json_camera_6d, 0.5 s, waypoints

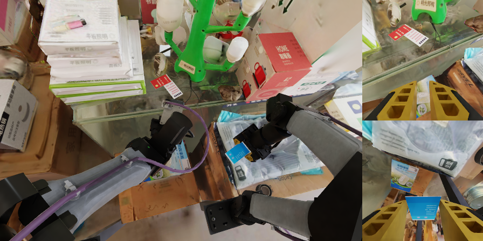R 218 100 620, -26 44 86, 57 79 -24, 45. L -36 -3 602, 8 -44 89, 97 24 3, 14. Camera 615, 12 -40 -91
{"right": {"position": [0.218, 0.100, 0.620], "rotation": [0.784, -0.425, 0.453, 0.566, 0.789, -0.239], "gripper": 0.045}, "left": {"position": [-0.036, -0.003, 0.602], "rotation": [0.228, -0.866, -0.445, 0.971, 0.239, 0.033], "gripper": 0.014}}

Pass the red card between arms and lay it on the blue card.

{"right": {"position": [0.272, 0.101, 0.675], "rotation": [0.484, -0.671, 0.562, 0.848, 0.518, -0.111], "gripper": 0.041}, "left": {"position": [-0.021, -0.049, 0.619], "rotation": [-0.024, -0.875, -0.484, 0.969, -0.140, 0.203], "gripper": 0.009}}
